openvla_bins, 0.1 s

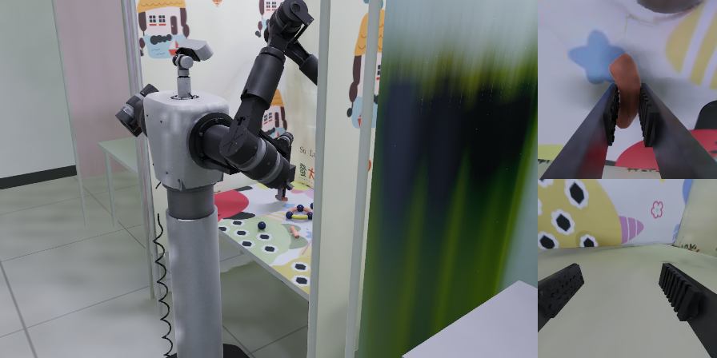R 336 58 1531, 27 83 48, 76 -49 43, 80. L 56 83 2172, -8 92 39, -58 27 -77, 18. Camera 874, 0 -94 -34

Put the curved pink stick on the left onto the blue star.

128 128 128 128 128 128 255 132 128 131 129 142 133 13
